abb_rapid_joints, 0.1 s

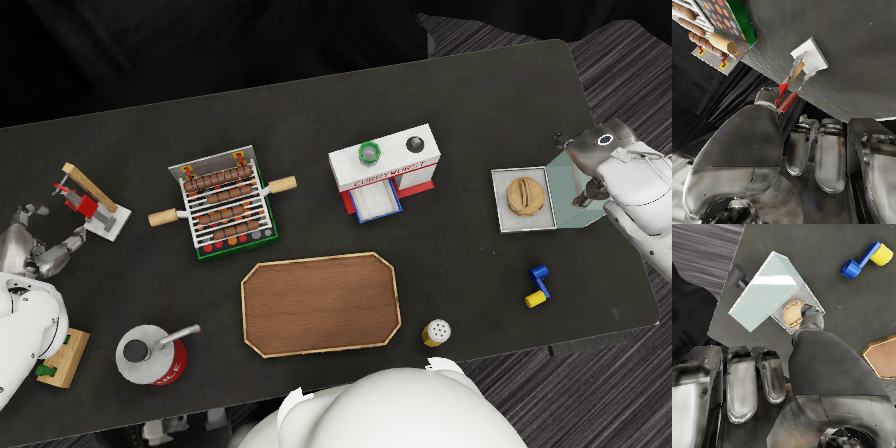R joints 96 -68 -23 87 -116 22 -3, 519 -391 144, 8 -25 -96, -100 -8 -6, 89, tips -55 -51 201, -53 -155 200, -17 -80 100, 3 -81 93, 21 -87 83. L joints 71 -72 -20 82 -43 -31 -12, 511 467 125, 54 -35 -77, 55 84 0, 58, tips -41 70 201, -41 141 201, -12 80 100, 8 81 93, 26 87 83. Camera 179 44 1070, 30 -3 -95, -9 -100 0
T_ROB_R: MoveAbsJ [96.0,-68.2,-23.3,87.4,-116.4,21.9,-3.4], vmax, fine, tool0;
T_ROB_R: g_MoveTo 89.0;
T_ROB_R: Set_thumb [-55.3,-51.0,201.4];
T_ROB_R: Set_index [-53.0,-155.4,200.3];
T_ROB_R: Set_middle [-17.2,-80.1,99.9];
T_ROB_R: Set_ring [3.0,-81.3,93.4];
T_ROB_R: Set_little [21.3,-86.9,82.9];
T_ROB_L: MoveAbsJ [71.0,-71.9,-20.2,82.5,-43.4,-31.3,-12.3], vmax, fine, tool0;
T_ROB_L: g_MoveTo 58.1;
T_ROB_L: Set_thumb [-41.3,70.2,200.5];
T_ROB_L: Set_index [-41.2,141.0,201.1];
T_ROB_L: Set_middle [-12.4,79.6,100.3];
T_ROB_L: Set_ring [7.5,81.2,93.4];
T_ROB_L: Set_little [25.5,87.0,82.5];

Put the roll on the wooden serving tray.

T_ROB_R: MoveAbsJ [91.7,-59.3,-24.2,87.8,-113.9,29.1,-17.1], vmax, fine, tool0;
T_ROB_R: g_MoveTo 91.4;
T_ROB_R: Set_thumb [-55.0,-51.9,201.6];
T_ROB_R: Set_index [-52.9,-155.2,200.3];
T_ROB_L: g_MoveTo 56.8;
T_ROB_L: Set_thumb [-41.3,70.1,200.5];
T_ROB_L: Set_index [-41.3,141.3,201.1];
